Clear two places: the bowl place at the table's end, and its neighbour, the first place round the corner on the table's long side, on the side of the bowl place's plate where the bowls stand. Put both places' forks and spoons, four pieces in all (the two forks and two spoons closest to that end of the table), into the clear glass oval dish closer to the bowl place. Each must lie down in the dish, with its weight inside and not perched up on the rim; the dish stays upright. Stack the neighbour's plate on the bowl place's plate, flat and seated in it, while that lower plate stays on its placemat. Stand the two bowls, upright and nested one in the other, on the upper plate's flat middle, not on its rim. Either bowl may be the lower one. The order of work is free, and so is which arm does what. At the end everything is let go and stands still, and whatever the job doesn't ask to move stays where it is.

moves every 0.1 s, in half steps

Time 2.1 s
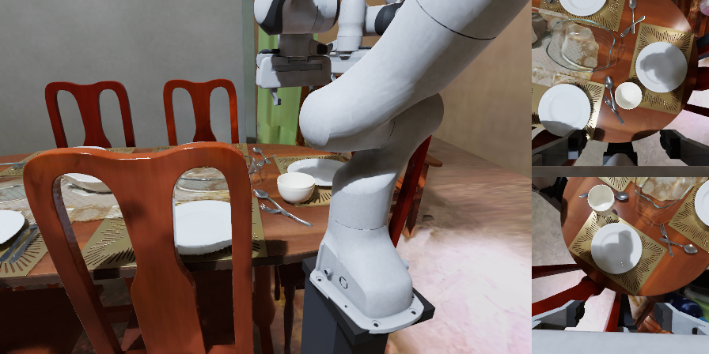C523 R573530546499600497435502576078e659447622 L518531461500600502594499535079e557448351

R456538506500494500493
R411576514500488500493
R381604520502486500492
R385596514502486500500
R393580511502486500487
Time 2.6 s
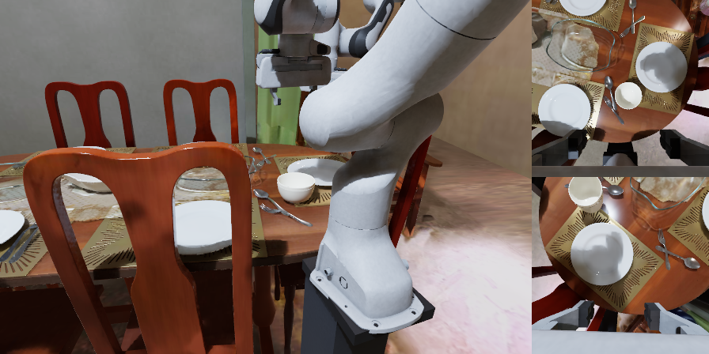C523 R551550550500600498427501569058e638441607 L518531461500600502594499535079e557448351

R391586515500486500500
R387592516500486500487
R391592513500484500500
R391588513502484500488
R389588514500486500500
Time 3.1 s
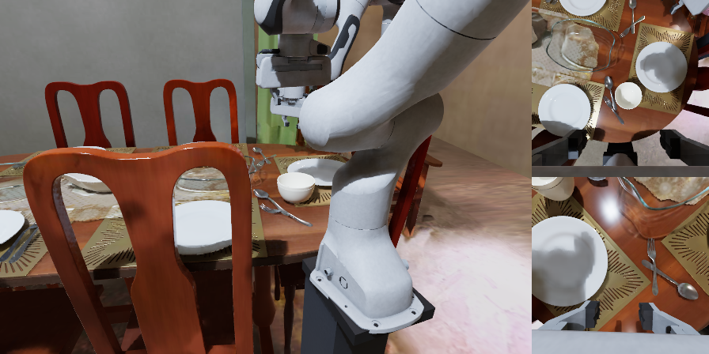C523 R523574554500600500419500558039e607448587 L518531461500600502594499535079e557448351

R391590515500486500489
R391592513500486498500
R406592507500488498491
R416592506500490500500
R452578504498494500500
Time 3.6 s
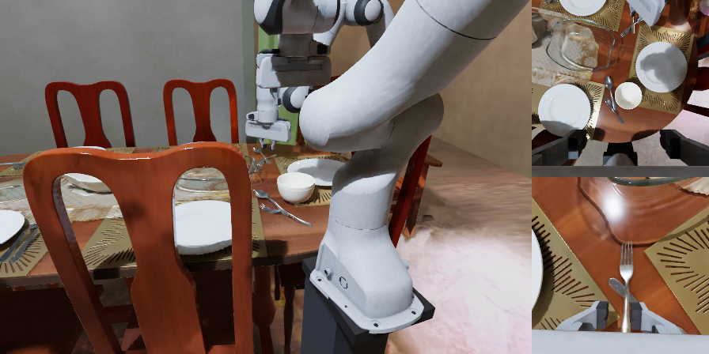C523 R500597558500600501413500549024e583465577 L518531461500600502594499535079e557448351

R478564499
R496528496
R498506498
hold
hold
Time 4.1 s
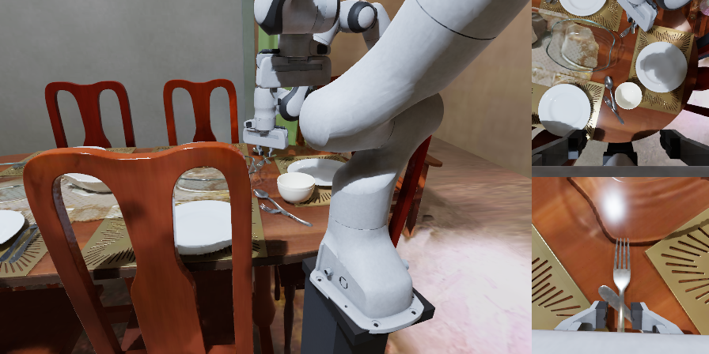C523 R499603558500600500413500549025e578471576 L518531461500600502594499535079e557448351

hold
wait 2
R494510498500498500500
R490518496500496500500
R490526496
R494526498
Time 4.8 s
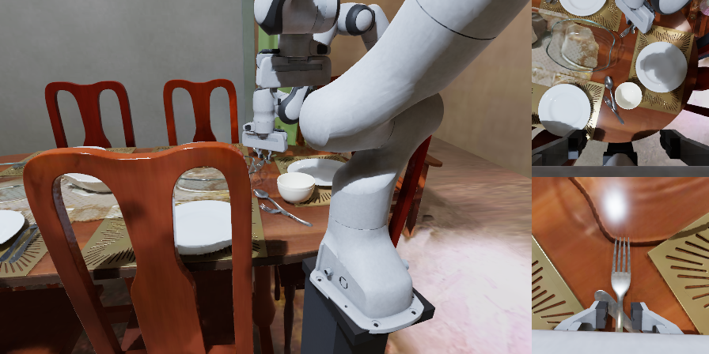C523 R498607557501600500412501547025e576473575 L518531461500600502594499535079e557448351

R498518500
R496512500
R496506500500500502475
R498502500500500502475
R500502498500500500489
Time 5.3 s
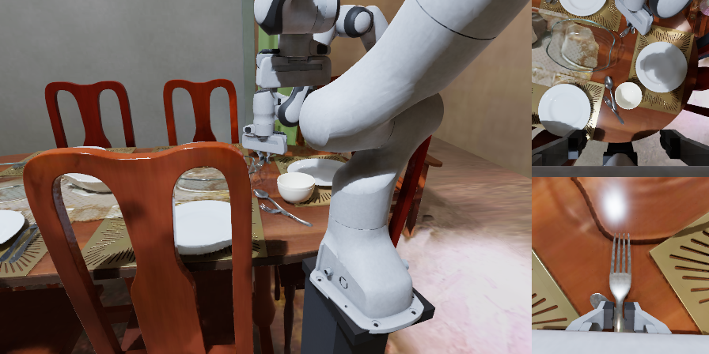C523 R497609557500600500412500547011e576474575 L518531461500600502594499535079e557448351

R500502498500500500489
R500502500500500500489
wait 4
R500456500
R500410500500502500490
R494364494500508500490
R491358490502512500490
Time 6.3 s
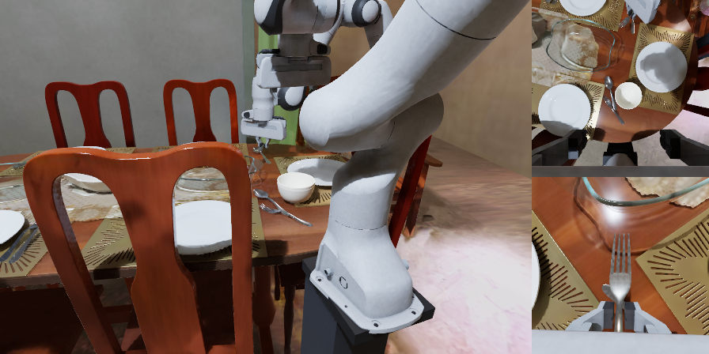C523 R496590556499600499414500551011e582466577 L518531461500600502594499535079e557448351

R462392458500526502490
R437416435498540504490
R410458409498548506490
R405484405498552506490
R399502401498554506490
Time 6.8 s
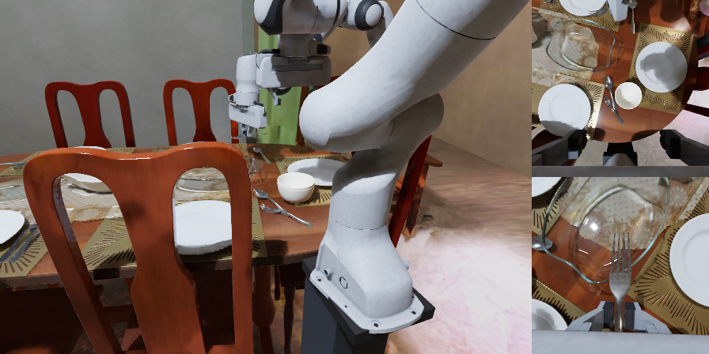C523 R478576536493600497441499580011e581471571 L518531461500600502594499535079e557448351

R399498401498554506490
R399504405498554506490
R405518407498550506490
R441516445498528504490
R458536464500518502490
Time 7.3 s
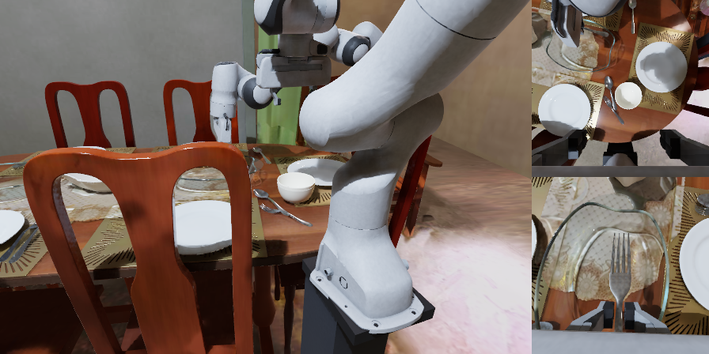C523 R458581515488599497476500597011e570498560 L518531461500600502594499535079e557448351

R463556472498522502490
R467588472500516502490
R481596481500506502490
R492558498
R492534500
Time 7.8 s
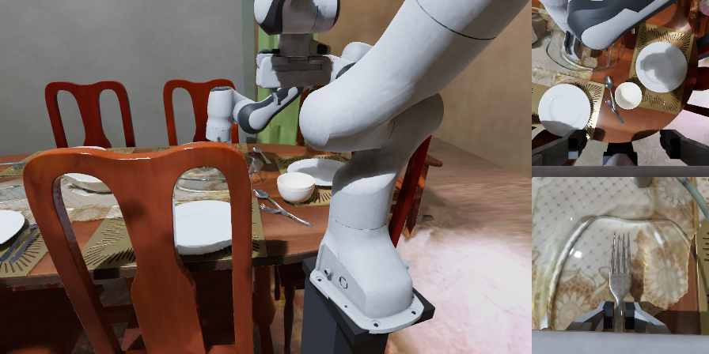C523 R453601512487599498484500599011e566520561 L518531461500600502594499535079e557448351

R498514498500502500514
R500502496502502500513
R498490498502500500513
R498490500
R498494502
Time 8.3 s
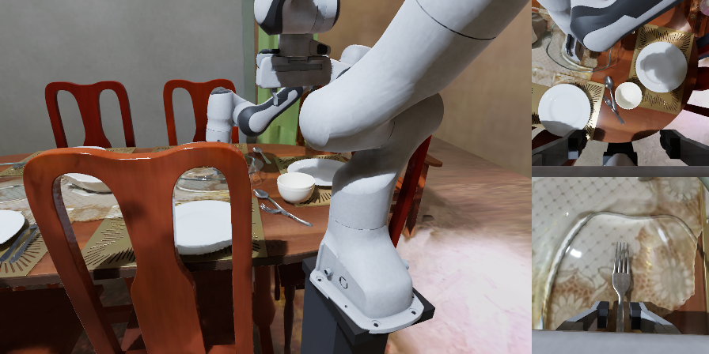C523 R453603511487599498485500599022e565523561 L518531461500600502594499535079e557448351

R498496502
R500496500
hold
hold
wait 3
R513450513498510500500 L470544495494488508492
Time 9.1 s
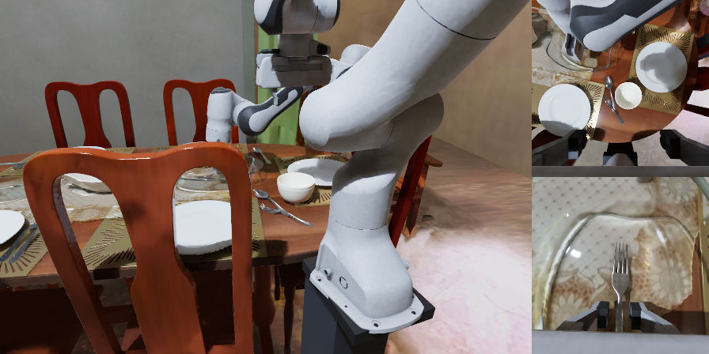C523 R453601512487599499486500599022e566519561 L517532461499600502593500536075e556447353

R515446513498512500500 L470544495494488508492
R531406524498518498500 L450576496489484513500
R549436555498538496500 L442582495487478517496
R541468554498532498500 L452566492489486513494
R552482575498538498500 L454570498491486512500
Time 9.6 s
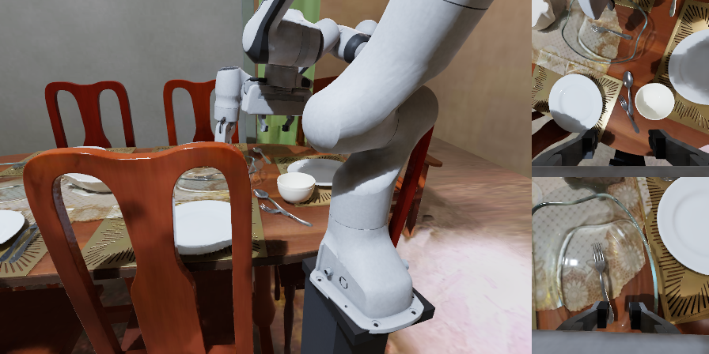C523 R461585522489599500508501600022e572494560 L506550459490599492587513548055e554442368

R560506589496556496500 L444574491489478517500
R580512622496568494500 L423612486483472523494
R582522624494568496500 L424620494485474521487
R578528614496566496500 L426602496485474523489
R577526612496566494500 L426600492485474521496
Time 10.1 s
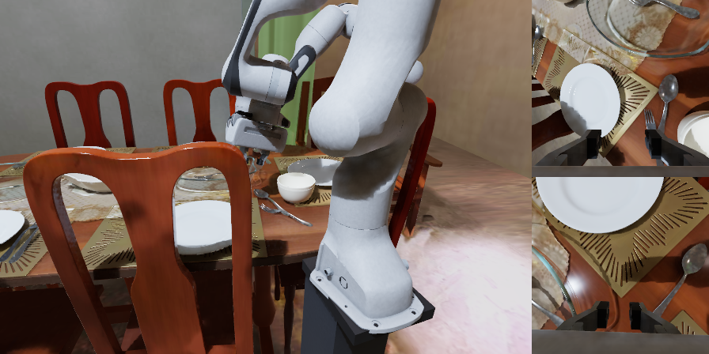C523 R480590553496600502567501574022e580476564 L488576455476593474567536565047e537443396

R572522616496566494500 L426610490485476519500
R567534607496560496500 L440598491489482515494
R563546597496556498500 L450584492491488512506
R537554554498534500500 L472556491496494506500
R513554521498512500500 L482542491
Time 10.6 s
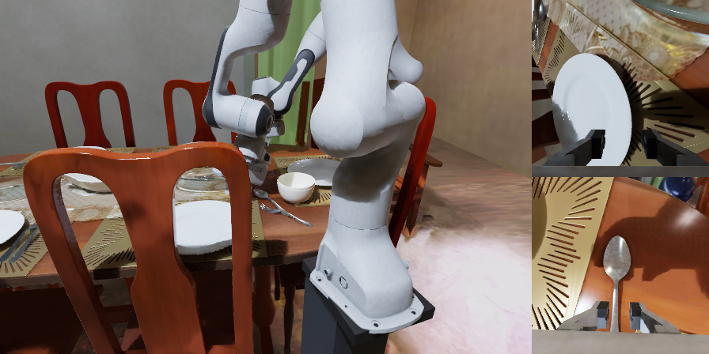C523 R495600576500600501593499537022e582471568 L476597452472588463555547569039e517453415

R494534494 L494518496
R494516498 L498506500
R494496500
R496496496
hold
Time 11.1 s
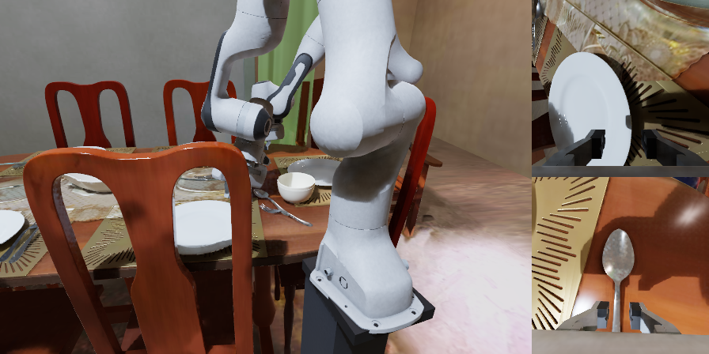C523 R495603576500600500593500536022e580474568 L475599452471588463555547569039e515454416

hold
hold
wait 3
R496512498 L500514494
R494524498 L499526490
R494530500 L498534492
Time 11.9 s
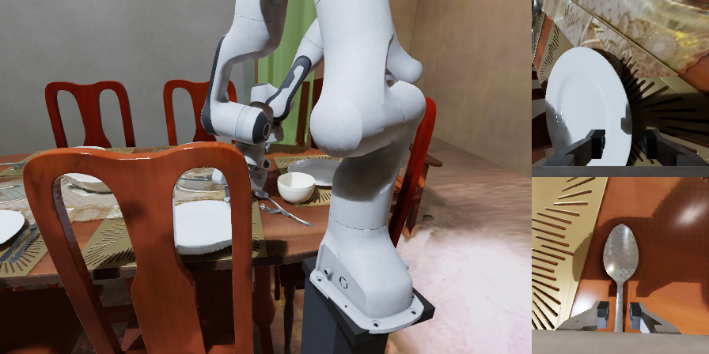C523 R494606575500600500593500536022e578476567 L475602450471588462555547569039e514455417

R498524500 L496530500
R500512500 L494518500502500502495
R500510498 L494514494502500502495
R498506500500500500478 L491508486502500500486
R498502500500500500478 L487508481
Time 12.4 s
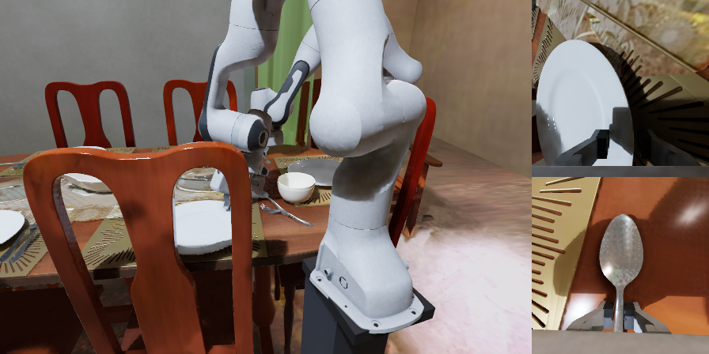C523 R494610575500600500593500536011e577478567 L473606448471588463554547569024e511458420

R500498500500500500490 L491504490500502498495
R502498500500500500490 L496502496500502500505
R502498500500500500490 L502498502500500500478
L502498500500500500478
L502500500500500500481
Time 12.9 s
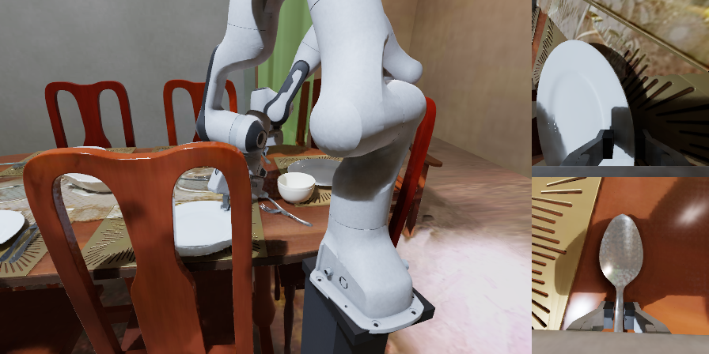C523 R494610575500600500593500536011e577478567 L472607447470588463555548568020e510458420

L502500500502500498481
L502500500502498498481
hold
hold
L504502500
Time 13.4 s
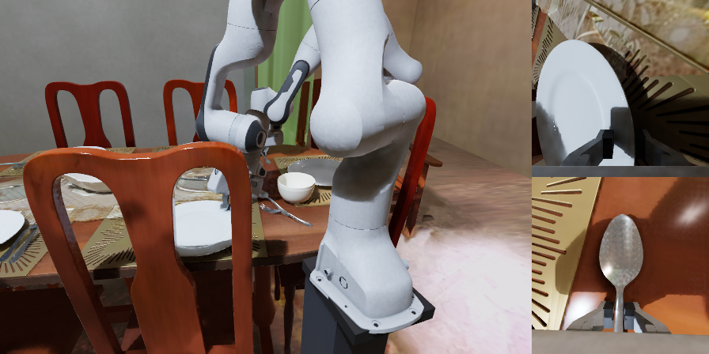C523 R494609575500600500593500536011e577477567 L472606447471588463555547569020e511458419

L504502500
L504502500
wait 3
R491450490500488502490 L500484498492500506490
R483400479502478502490 L498466498485500513490
R464382450502462502490 L494446496481500515490
R451410431504450502490 L492438494483500513484
R430456414506442504490 L487432483488500509487
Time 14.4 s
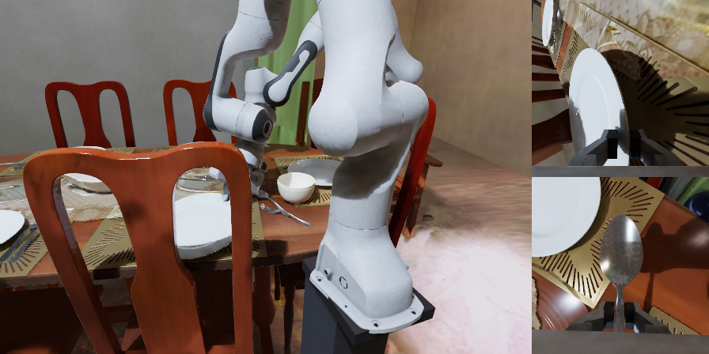C523 R487589566497600501580502560011e584469568 L472598446464581454550558564012e516454418

R423472406504440504490 L481426477488500509489
R419474404504438504490 L477418471492500506491
R417472406504438504490 L476416469496500502492
R419474406504438504490 L472412465504500496494
R419476402502436504490 L470408460510500491495
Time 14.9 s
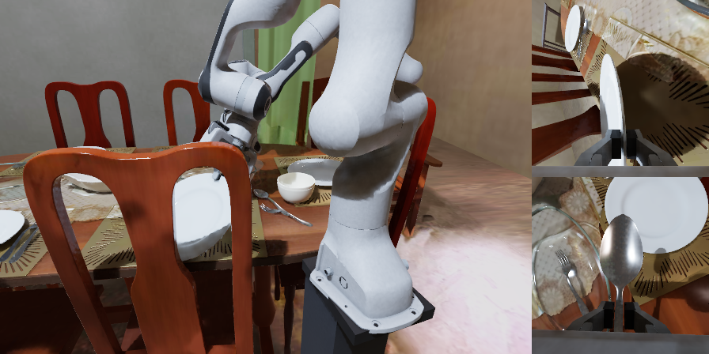C523 R466580538490599501527502596011e576482564 L466577439462579452549561562005e528445401

R419496406502438504490 L470406462523500481495
R419514406504438504490 L474402465533500474500
R437552431502456504490 L481412473540502468497
R458574456500474502490 L487424479538502468497
R479584487500488500490 L489434485538502468497
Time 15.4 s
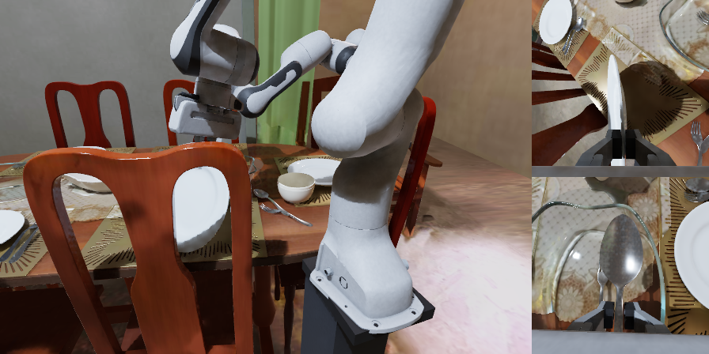C523 R452591520486599498486500599011e566506563 L460556431483596480559526576004e544441378

R486580493 L485432483538502468497
R494560498 L485418483540502468497
R496546498 L487410485538502468497
R496518500500500500514 L494442496521504481497
R496504502500500500513 L498478500506504492497
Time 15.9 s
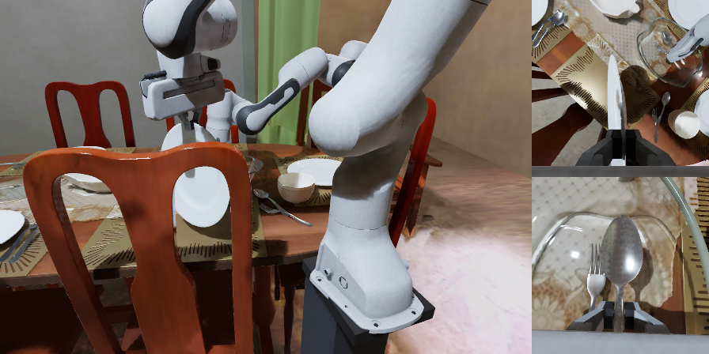C523 R451603519486599499485499599018e564518563 L457540427506600507562491578004e548442366

R498498502498500500513 L502504506
L502498504
L498488502
L500490500
L500494500
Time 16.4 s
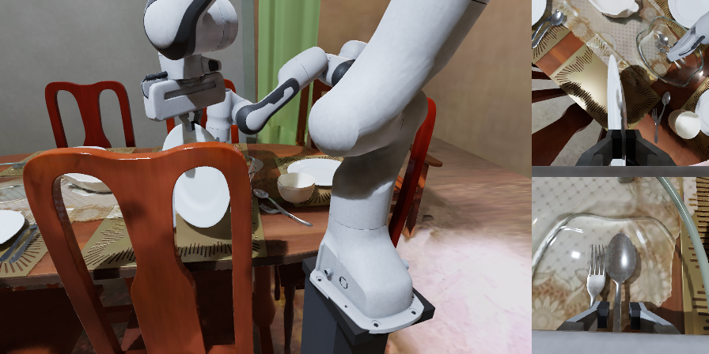C523 R451603520486599498485500599022e564517564 L457540428506600507562491578004e548442366

hold
hold
hold
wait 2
R513446515498494500500 L536492540500520502497
R526392531496488500500 L572484580500542506497
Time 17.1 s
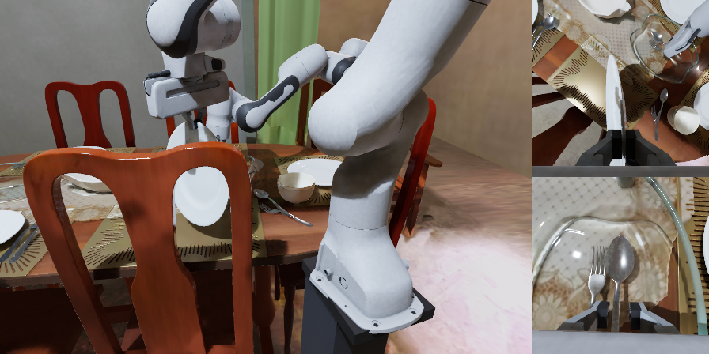C523 R451597521486599496482501598022e565512565 L461539433505600506570492571004e548442365

R555384561494484500500 L595478605500548508497
R550446549494488500500 L553488555500526504497
R561484565492486502500 L544490546500526502497
R572478582492480502500 L559486567500540504497
R597450611488478499500 L593478605500548506497
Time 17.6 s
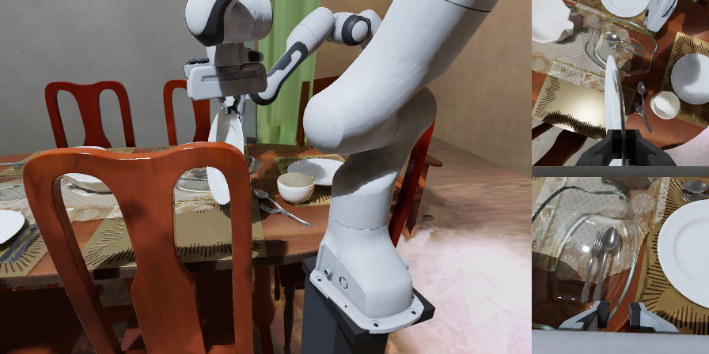C523 R467581539487598488466507594022e574478573 L480535453502600505591496541004e549443363

R600458615488478499500 L593480605500546506497
R595476607488478501500 L578482590500546506497
R595474603488476501500 L576482592500548506497
R597464605488476501500 L583482598500548506497
R595466607488478501500 L581482596500546504497
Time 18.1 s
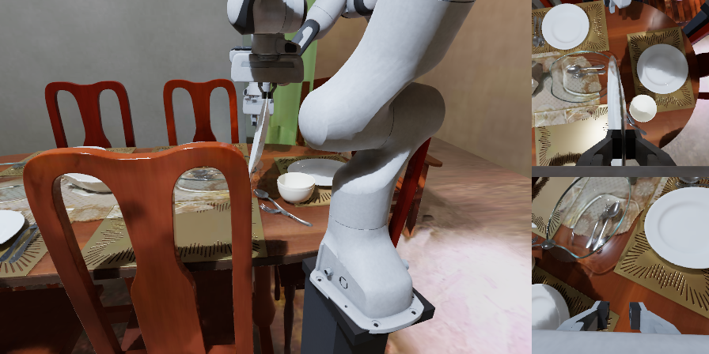C523 R491572567491597477447515583022e590456591 L503530478498600505600502496004e546441370

R593470607488478501500 L581482596500546504497
R595476603488478499500 L579480596500548504497
R593478605488478499500 L581482598500548506497
R576512584492484500500 L581482596500546506497
R557542565494490502500 L581482596500546506497
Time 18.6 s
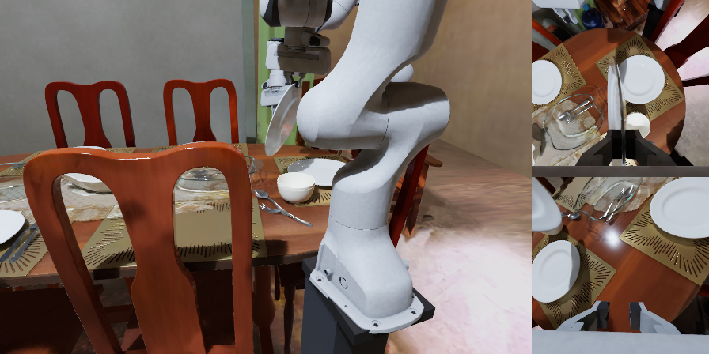C523 R513569592496594467432521570022e606446601 L525525503496600507588507453004e544441386

R527540527 L581484596498548506497
R506514508 L579486598498548506497
R494490496 L570518590500542506497
R498496498 L562546579500538506497
L536578548500524504497
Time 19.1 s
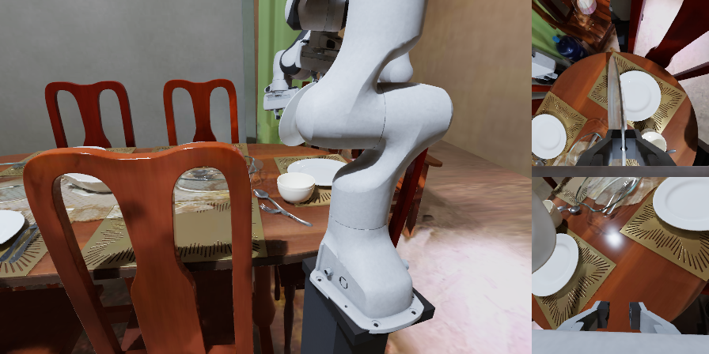C523 R515572594495594466431521569022e605447602 L544529525494600507563510423004e545444405

L517586529500512502497
L500568508
L498550502
L498520500
L498506500
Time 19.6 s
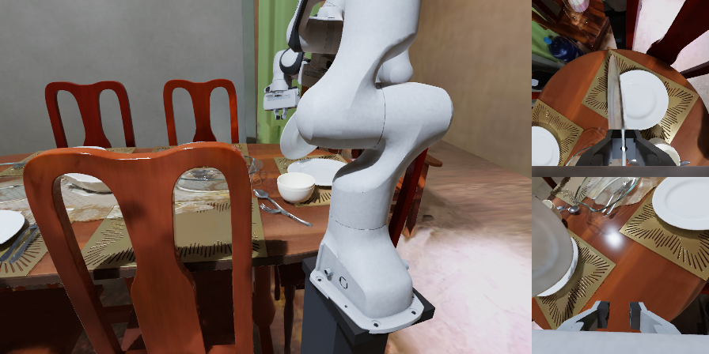C523 R515572594495594466431521570022e605447602 L545542527494600507560510421004e545446412

hold
hold
hold
hold
hold
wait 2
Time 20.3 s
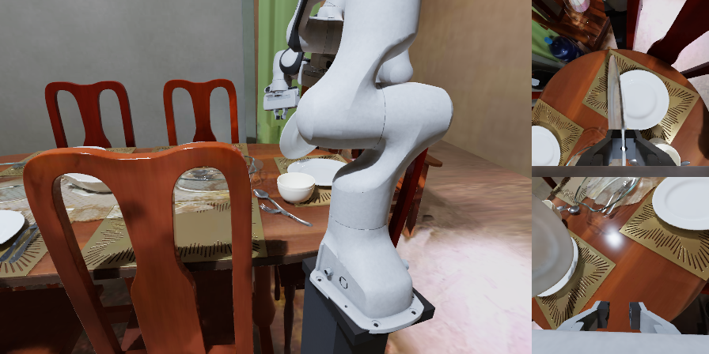C523 R515572594495594466432522570022e605447602 L545542527493599508560510421004e545446412

L506514494506500504497
L510528491512498507497
L528540467519500513497
L536538452523500517497
L543540440525500519497
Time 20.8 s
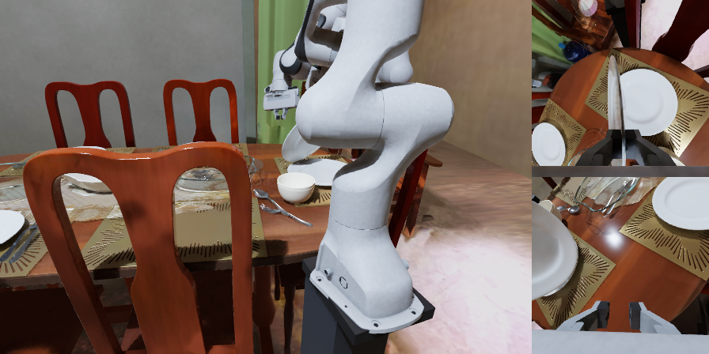C523 R515572594495594466432522570022e605447602 L551550520484596521559527424004e547445408

L541546442525500519497
L539554444521500517497
L539558444517498515497
L537562446513498511497
L535564450515500511496
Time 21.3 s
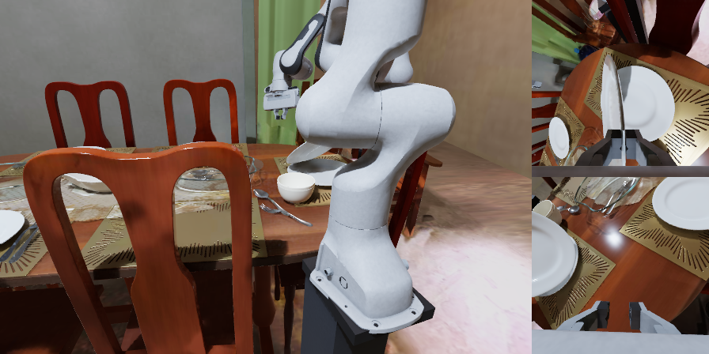C523 R515572594495594466432522570022e605447602 L562563506471588537554547430005e549444406

L534572454514500509496
L534574458512500509496
L528576463508498506495
L526576467508498506495
L519578475
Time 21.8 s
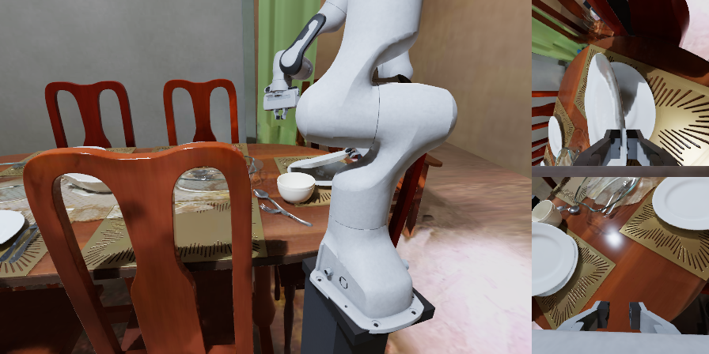C523 R515572594495594466432522570022e605447602 L570582495466583544551556434007e552448416

L515578481
L511574489
L504568492498500498493
L500556498496500498505
L498548500
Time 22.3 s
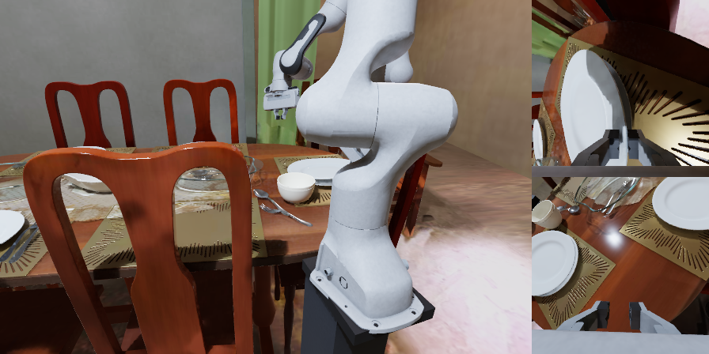C523 R515572594495594466432522570022e605447602 L572598492467584543551555434009e555456429

L494532508492500496514
L492524510488500491508
L485520513485500489510
L485522511485500489500
L489524511484500491500
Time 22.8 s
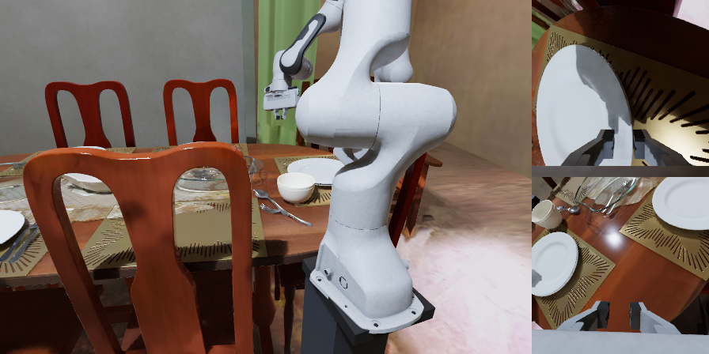C523 R515572594495594466432522570022e605447602 L571603495474590535555543429019e553460434

L491520512484500491500
L490514507490498496500
L492510504
L496508498498500502516
L498506498498500502516
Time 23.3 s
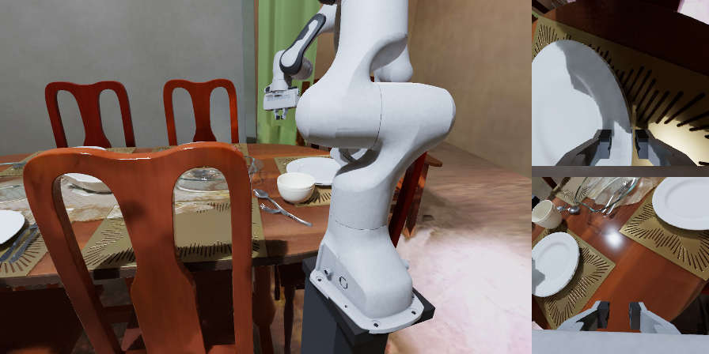C523 R515572594495594466432522570022e605447602 L570605496477593530557538427025e551461437

L498506498498500500511
L498506500
L498504498
hold
hold
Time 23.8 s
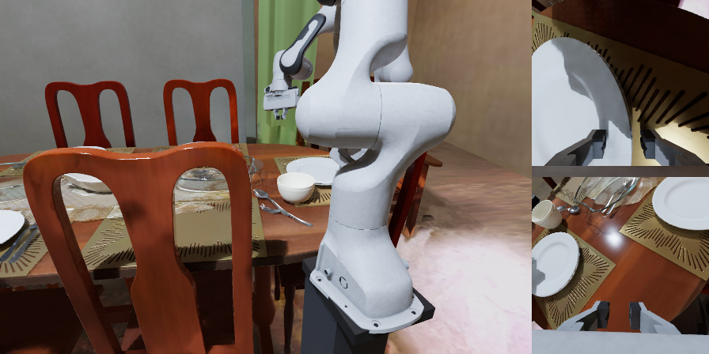C523 R515572594495594466432522570022e605447602 L569606496477593529557537427037e551461435

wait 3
L491452482500478498500
L484404465500454494500
L458394454498436494500
L442428453496428492500
L434470463493424490500
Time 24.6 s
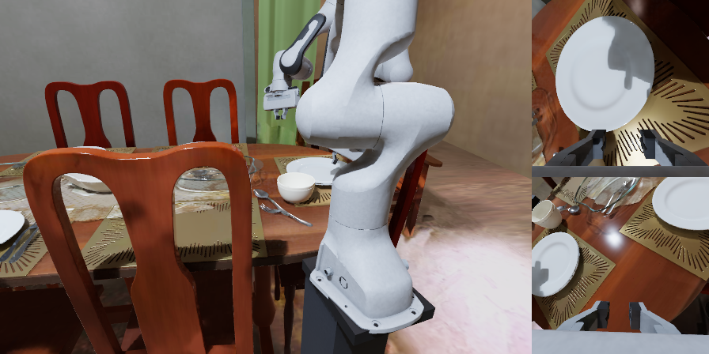C523 R515572594495594466432522570022e605447602 L560588488472595516588532465037e548448417

L435474469495424488500
L434474467497424490500
L432478465497424490500
L430492466497424490500
L429500468497426490500
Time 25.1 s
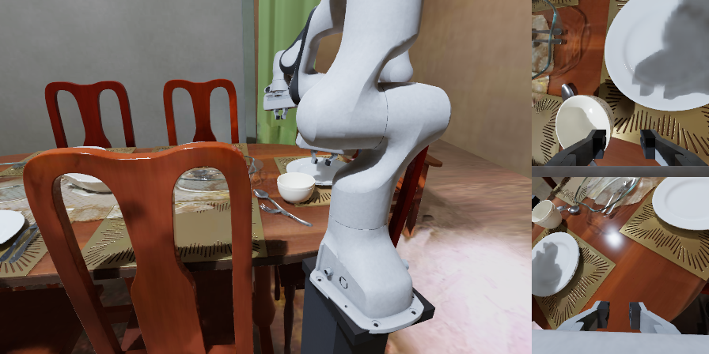C523 R515572594495594466432522570022e605447602 L541583480478597494592522532037e544445409

L451526478498454494500
L475542487498482498500
L498534498
L498512502
L498492506
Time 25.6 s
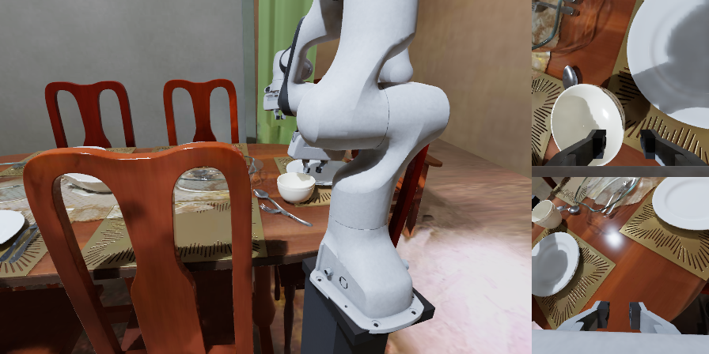C523 R515572594495594466432522570022e605447602 L536588478482598491587521545037e542447413

hold
L500504498
hold
hold
hold
hold
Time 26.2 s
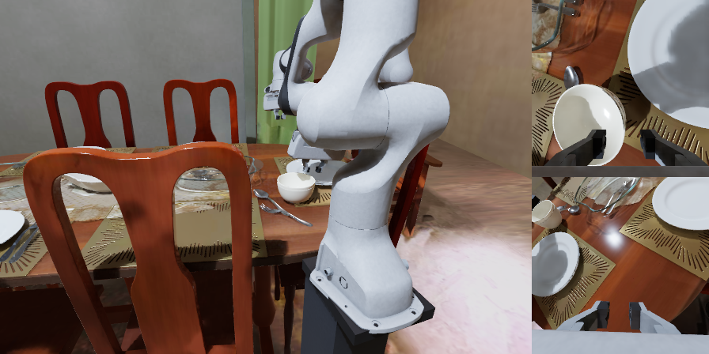C523 R515572594495594466432522570022e605447602 L536589477481598490587521545037e542447413

hold
hold
L498516498
L496530498
L494540498
L492536500
